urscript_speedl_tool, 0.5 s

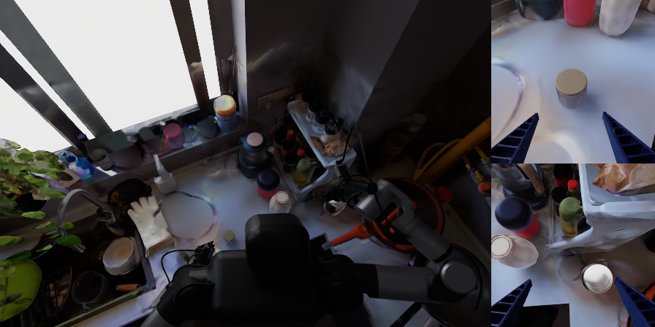R 326 1041 455, -19 81 56, 94 -1 35, 103. L -144 1280 275, 45 50 73, 85 0 -53, 81. Camera 1352, -2 88 48, 100 2 0

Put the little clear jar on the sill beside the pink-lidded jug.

speedl(in_tool([0.000, 0.000, 0.000, 0.00, 0.00, 0.00]), a=5) # right
rq_move(0) # right
speedl(in_tool([-0.001, 0.004, 0.129, 0.00, 0.00, 0.00]), a=5) # left
rq_move(53) # left
